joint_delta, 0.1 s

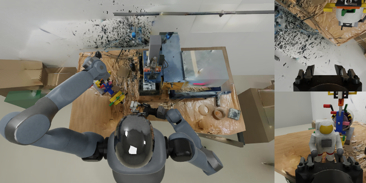R joints -81 49 17 130 17 -22 -40, 285 12 151, 29 87 -39, 94 -33 -3, 52. L joints 69 66 -51 -116 -19 16 45, 545 264 460, 71 29 -64, -58 76 -30, 55. Camera -16 -15 1283, 36 1 -93, -1 -100 -1

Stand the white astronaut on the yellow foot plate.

R526510478496496486495480 L504503493507483499512501
